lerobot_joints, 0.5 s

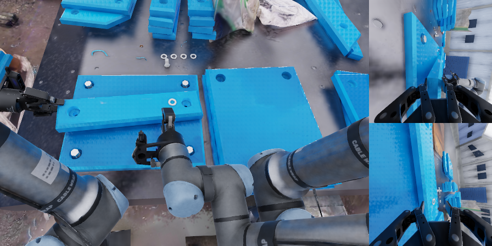R joints 1 -81 -153 -28 31 0, 357 7 147, 85 9 -51, 52 -11 85, 62. L joints -41 -121 -100 -117 53 72, 453 354 101, -4 -95 -30, 6 -30 95, 42. Camera 61 6 753, 41 -9 -91, -10 -99 5
{"right_j1.pos": 1.0, "right_j2.pos": -80.9, "right_j3.pos": -153.4, "right_j4.pos": -27.7, "right_j5.pos": 31.2, "right_j6.pos": -0.3, "right_grip.pos": 71, "left_j1.pos": -40.9, "left_j2.pos": -120.9, "left_j3.pos": -100.1, "left_j4.pos": -117.1, "left_j5.pos": 53.3, "left_j6.pos": 72.4, "left_grip.pos": 48}

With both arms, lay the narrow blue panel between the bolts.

{"right_j1.pos": 2.4, "right_j2.pos": -73.8, "right_j3.pos": -152.3, "right_j4.pos": -38.1, "right_j5.pos": 31.1, "right_j6.pos": 2.5, "right_grip.pos": 71, "left_j1.pos": -40.6, "left_j2.pos": -122.8, "left_j3.pos": -100.3, "left_j4.pos": -116.4, "left_j5.pos": 53.0, "left_j6.pos": 74.6, "left_grip.pos": 61}
